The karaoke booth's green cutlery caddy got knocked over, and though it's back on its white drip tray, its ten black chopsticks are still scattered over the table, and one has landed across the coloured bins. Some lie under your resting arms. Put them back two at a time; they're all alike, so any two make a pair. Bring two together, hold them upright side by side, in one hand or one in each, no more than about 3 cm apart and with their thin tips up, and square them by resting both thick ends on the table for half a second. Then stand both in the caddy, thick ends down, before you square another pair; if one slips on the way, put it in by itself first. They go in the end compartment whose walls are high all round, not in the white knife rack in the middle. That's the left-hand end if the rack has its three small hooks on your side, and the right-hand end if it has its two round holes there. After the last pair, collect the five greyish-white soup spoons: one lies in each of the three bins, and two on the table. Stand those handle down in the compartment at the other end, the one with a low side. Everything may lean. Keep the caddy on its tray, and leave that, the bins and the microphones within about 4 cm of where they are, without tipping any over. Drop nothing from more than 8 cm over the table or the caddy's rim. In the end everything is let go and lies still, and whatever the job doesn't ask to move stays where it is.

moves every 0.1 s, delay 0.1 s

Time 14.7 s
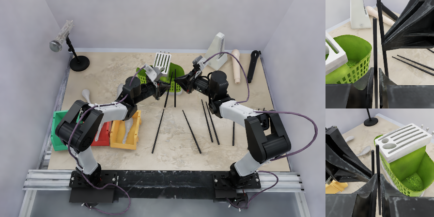C562 R517686389419505559558520579005 L511695387582508557557491418005

R500419508519500508496 L500415512514496488495
R500414510523500509496 L501409513517496486495
R500416507526500509496 L500410511520496485495
R500423506526500509496 L500417510520497485495
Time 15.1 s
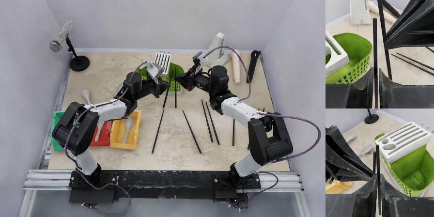C562 R518685389419510558559525577005 L511695387581514557558489420005

R500423507527500509496 L501419511520497485496
R499420508528500510496 L502417511521497484496
R499423507528500509496 L501420510521497484496
R500411508524499509496 L501411510518497486496
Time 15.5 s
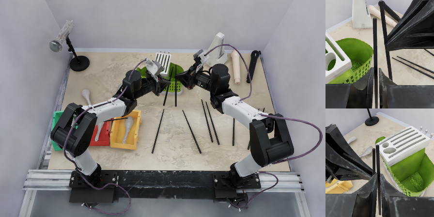C562 R518675390419503559558520579005 L511684389580506559559491420005

R501405510519499508496 L502410511513497490496
R502425509514499507496 L502431510509498493495
R504436512508499506496 L502442511504498496495
R505449517503498504496 L504456513499498499496
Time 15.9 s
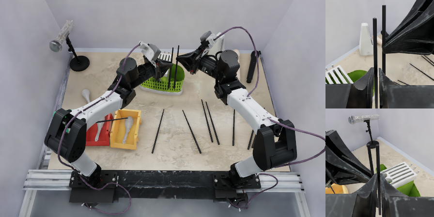C562 R518651393418491557556514582005 L512658392579493561560495421005

R507458531501498504496 L508465524496497501495
R509468541501499504496 L510471532496497501496
R507491538499499503496 L511494532495497502496
R507509541498499503496 L515518540493497502496
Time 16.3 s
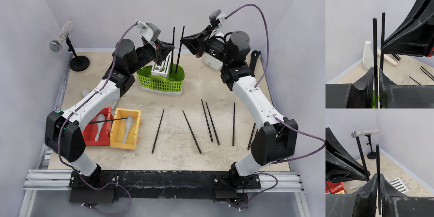C562 R522638401419488557555515582005 L513640397578490562562496422005

R507513543501499503496 L517527545494497502496
R507507538505500503496 L517521542497497500496
R507513536508501504496 L515522540
R506517531510501504496 L514525537502498498496
